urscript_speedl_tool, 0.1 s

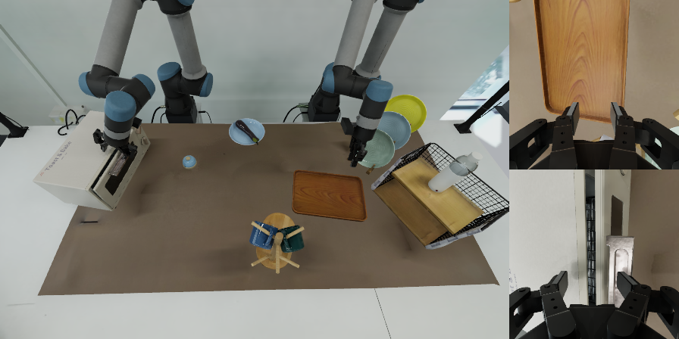R -508 692 535, -50 86 8, 85 50 -15, 60. L 407 744 550, -4 95 -32, 12 32 94, 38. Camera 901, 2 83 56, 100 -2 0

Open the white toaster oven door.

speedl(in_tool([0.000, 0.045, -0.003, 0.00, 0.00, 0.00]), a=5) # right
rq_move(75) # right
speedl(in_tool([0.000, 0.000, 0.000, 0.00, 0.00, 0.00]), a=5) # left
rq_move(142) # left
